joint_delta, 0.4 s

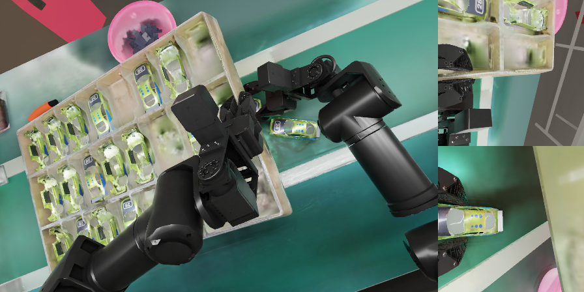R joints -16 -23 17 -80 14 14 67, 469 -126 21, 19 69 -69, 96 -27 0, 51. L joints -33 13 -61 -112 86 16 79, 443 -121 205, 69 -26 -67, -4 -94 33, 8. Camera 286 -90 727, 14 8 -99, -32 -94 -12

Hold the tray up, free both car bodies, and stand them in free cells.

R509491490473496519508484 L500500500500500500500492
